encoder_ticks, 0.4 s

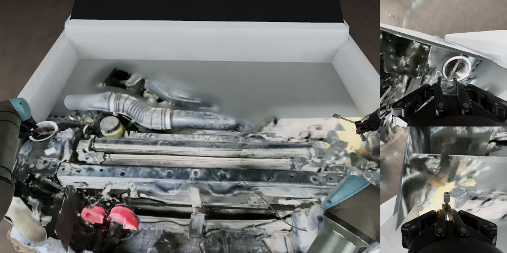R joints 51 -31 36 -110 -78 -38, 838 -730 85, 33 1 -94, -3 100 0, 9. L joints 114 -45 52 -106 -114 91, 743 660 139, 29 -32 -90, 90 40 15, 36. Camera 79 -9 953, 66 2 -75, 4 -100 0
2632,1694,2454,793,1163,1618,9,3343,1537,2644,839,747,3083,36

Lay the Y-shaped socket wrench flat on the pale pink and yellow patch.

2633,1720,2441,775,1159,1634,0,3343,1537,2650,834,747,3079,36
